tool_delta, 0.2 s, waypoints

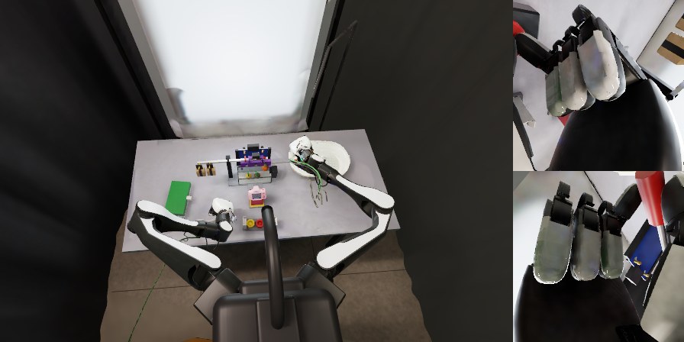R 218 1083 678, -17 98 -1, 10 1 -99, 17, tips 33 90 71, 37 49 76, 25 72 2, 41 69 -11, 56 66 -23. L -157 1178 405, 18 98 -13, -3 14 99, 0, tips 30 -85 69, 30 -64 74, 11 -76 7, 25 -76 -5, 40 -76 -18. Camera 1219, 1 87 50, 100 -1 0

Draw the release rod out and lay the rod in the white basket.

R517499497500501500483t500500500i500500500r500500500 L501497508503499499500t500500500i500501500
